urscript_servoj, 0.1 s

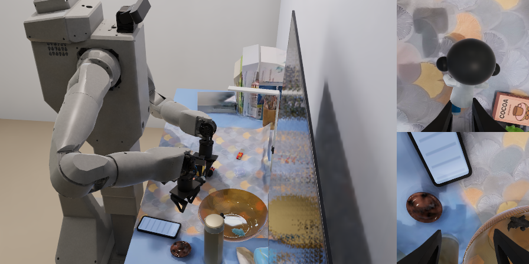R joints -50 -83 83 127 30 10 67, 340 -334 138, 1 0 -100, 51 86 0, 55. L joints 13 18 -46 -107 -52 43 89, 385 -79 72, -6 -34 -94, -99 15 1, 20. Camera 497 -1544 1304, -7 82 -56, 100 9 0
servoj([-0.8747, -1.4481, 1.4431, 2.2174, 0.5196, 0.1725, 1.1682]) # right
rq_move(100) # right
servoj([0.2285, 0.3189, -0.7971, -1.8676, -0.9101, 0.7434, 1.5539]) # left
rq_move(199) # left

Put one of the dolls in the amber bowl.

rq_move(97) # right
servoj([0.2980, 0.2783, -0.8120, -1.8374, -0.8993, 0.7178, 1.5951]) # left
rq_move(255) # left
